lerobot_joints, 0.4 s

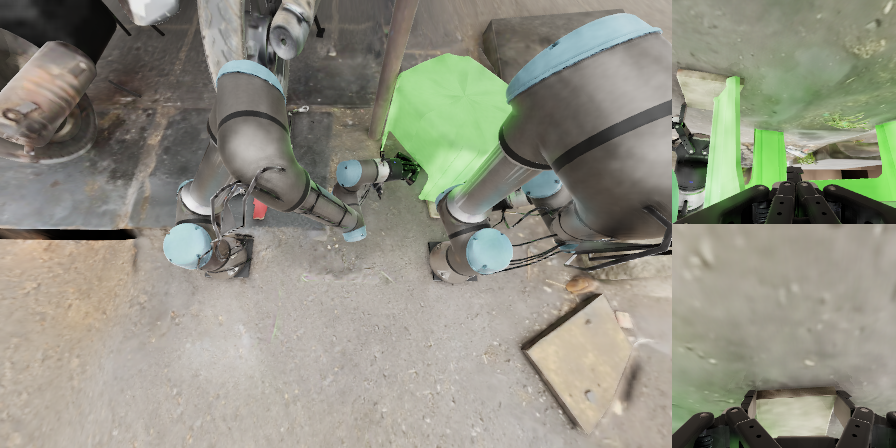R joints 13 -102 152 -107 -77 -166, 215 -478 11, 10 57 -82, -99 10 -6, 77. L joints 11 -47 109 -222 -82 -3, 319 -289 138, 33 -88 -35, 94 35 0, 0. Camera -119 0 770, 32 1 -95, 2 -100 -1
{"right_j1.pos": 12.9, "right_j2.pos": -101.6, "right_j3.pos": 151.5, "right_j4.pos": -107.0, "right_j5.pos": -76.6, "right_j6.pos": -165.8, "right_grip.pos": 88, "left_j1.pos": 11.4, "left_j2.pos": -46.9, "left_j3.pos": 109.4, "left_j4.pos": -222.1, "left_j5.pos": -81.8, "left_j6.pos": -2.7, "left_grip.pos": 0}

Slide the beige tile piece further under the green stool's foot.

{"right_j1.pos": 14.8, "right_j2.pos": -103.6, "right_j3.pos": 152.4, "right_j4.pos": -105.3, "right_j5.pos": -76.0, "right_j6.pos": -163.9, "right_grip.pos": 43, "left_j1.pos": 11.4, "left_j2.pos": -46.9, "left_j3.pos": 109.4, "left_j4.pos": -222.1, "left_j5.pos": -81.8, "left_j6.pos": -2.7, "left_grip.pos": 0}
